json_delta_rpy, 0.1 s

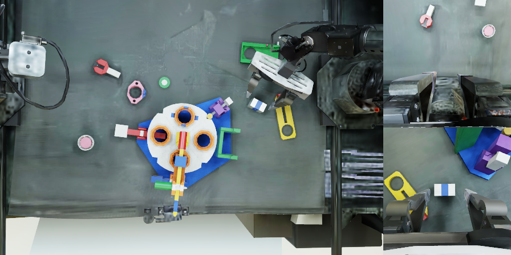R -28 -217 47, -44 24 -86, 47 88 1, 59. L -9 291 247, 0 -12 -99, -100 1 0, 28. Camera -122 0 852, 3 -6 -100, 0 -100 6

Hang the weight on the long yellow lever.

{"right": {"position": {"x": -0.9, "y": 0.8, "z": -1.6}, "grip": 0.95}, "left": {"rotation": {"roll": -0.1, "pitch": 0.1, "yaw": -0.1}, "grip": 0.46}}
